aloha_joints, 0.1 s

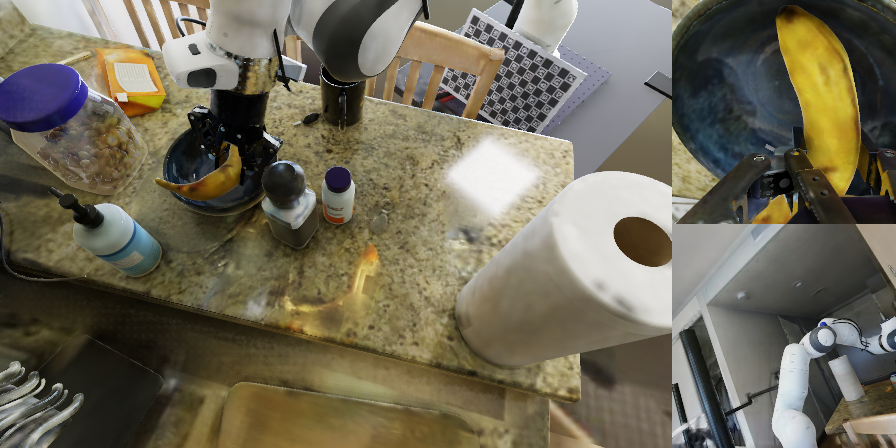R joints -6 29 -1 -91 3 142 -40, 772 -93 61, 36 -2 -93, -46 86 -20, 39. Camera 871 272 545, -30 -34 -89, -75 66 0
[-0.111, 0.511, -0.016, -1.592, 0.054, 2.478, -0.696, 0.44]

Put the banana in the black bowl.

[-0.115, 0.507, -0.012, -1.610, 0.062, 2.515, -0.701, 0.63]
